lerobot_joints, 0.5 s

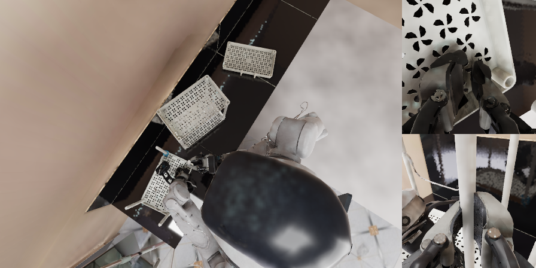R joints -114 -57 49 -120 -84 22 -23, 280 -35 235, 88 45 14, 46 -89 -1, 10. L joints 86 -85 -61 -103 62 11 -71, 302 -4 50, 18 -48 -86, -31 -85 42, 4. Camera 210 -18 1196, 8 -16 -98, -91 -42 0
{"right_j1.pos": -113.8, "right_j2.pos": -57.2, "right_j3.pos": 48.9, "right_j4.pos": -119.6, "right_j5.pos": -84.1, "right_j6.pos": 22.5, "right_j7.pos": -22.7, "right_grip.pos": 8, "left_j1.pos": 86.2, "left_j2.pos": -85.1, "left_j3.pos": -60.6, "left_j4.pos": -102.9, "left_j5.pos": 62.0, "left_j6.pos": 10.5, "left_j7.pos": -71.5, "left_grip.pos": 3}

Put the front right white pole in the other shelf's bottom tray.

{"right_j1.pos": -113.8, "right_j2.pos": -56.3, "right_j3.pos": 49.1, "right_j4.pos": -120.3, "right_j5.pos": -84.2, "right_j6.pos": 22.3, "right_j7.pos": -22.4, "right_grip.pos": 0, "left_j1.pos": 85.0, "left_j2.pos": -83.3, "left_j3.pos": -59.1, "left_j4.pos": -103.4, "left_j5.pos": 59.4, "left_j6.pos": 11.7, "left_j7.pos": -69.7, "left_grip.pos": 3}
